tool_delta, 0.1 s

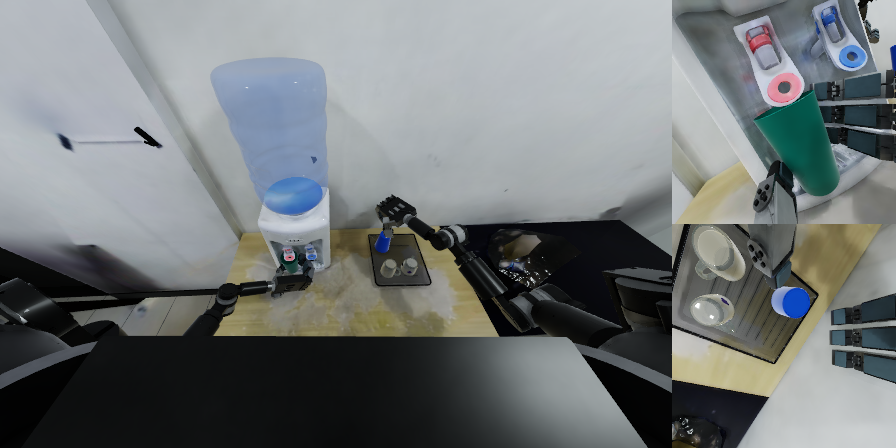R 265 704 593, 33 94 -8, -22 -1 -97, 88, tips -109 -51 140, -141 -151 138, -115 -170 137, -90 -189 129. L -216 818 456, -34 0 94, 93 -17 34, 46, tips -109 58 137, -124 131 132, -91 140 132, -61 150 124. Base. Camera 891, 1 75 66, 100 -1 0

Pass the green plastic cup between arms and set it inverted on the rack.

R500500500500500500499t500499500i500500500m500500500r499499500 L500499498500500500499t500499500i500500500m500500499 B500500500
